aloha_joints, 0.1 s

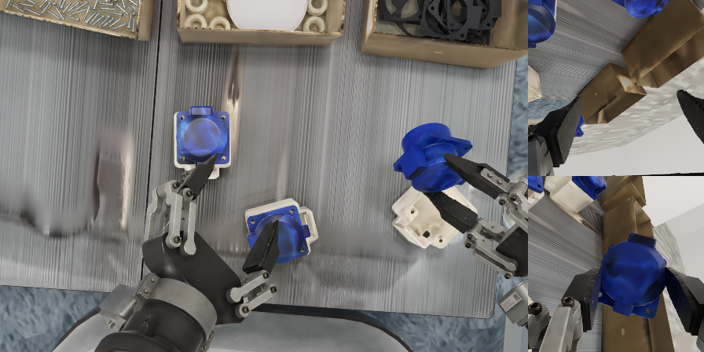R joints -41 55 -74 35 -31 40 59, 313 -156 152, 49 82 -30, 59 -6 81, 53. L joints 32 -55 82 -97 130 -9 56, 279 31 202, 64 -29 -72, 65 71 29, 77. Camera 310 37 712, -3 -4 -100, 12 -99 4
[0.563, -0.966, 1.425, -1.696, 2.264, -0.162, 0.986, 0.76, -0.716, 0.968, -1.291, 0.616, -0.548, 0.696, 1.023, 0.52]

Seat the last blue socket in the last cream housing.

[0.563, -0.966, 1.425, -1.696, 2.264, -0.162, 0.986, 0.77, -0.833, 0.933, -1.192, 0.752, -0.258, 0.744, 0.926, 0.37]
